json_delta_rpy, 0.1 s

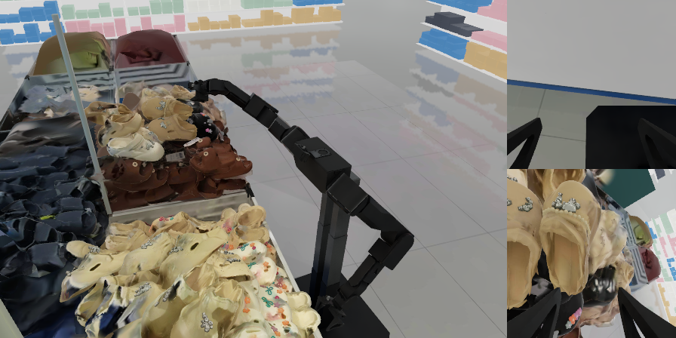R 428 -787 1388, 54 -72 -44, -25 -63 73, 58. L 206 280 713, 71 -1 -70, -1 -100 0, 100. Base. Camera 902 1136 2191, -33 -77 -55, -92 40 0

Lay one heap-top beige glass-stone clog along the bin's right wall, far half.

{"right": {"position": {"x": 2.0, "y": -0.2, "z": 0.6}, "rotation": {"roll": -0.1, "pitch": -0.5, "yaw": 0.5}, "grip": 0.60}, "left": {"grip": 0.99}}
